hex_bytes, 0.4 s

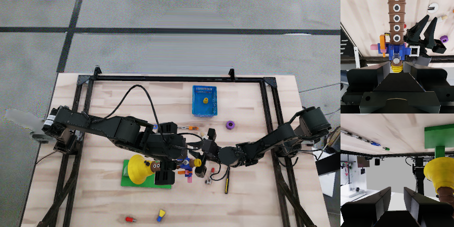R 72 928 276, -90 26 34, -36 0 -93, 20. L 29 766 188, 58 81 -4, 5 1 100, 22. Camera 1045, 0 91 42, 100 0 0

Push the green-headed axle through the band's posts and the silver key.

800800800800800800BEF8077FD716800800800B4E
